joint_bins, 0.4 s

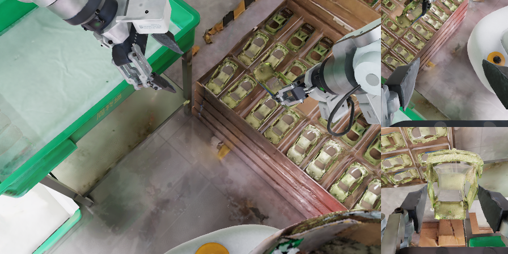R joints -70 -57 25 131 -41 19 -5, 394 -256 528, 37 13 -92, -31 95 1, 55. L joints 101 63 -82 -85 -79 11 77, 408 -17 729, -25 -52 -82, -91 42 1, 70. Camera 136 52 1213, 33 -12 -94, -33 -94 0

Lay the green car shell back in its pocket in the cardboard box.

103 133 129 122 155 105 99 38 124 131 134 128 123 124 127 193
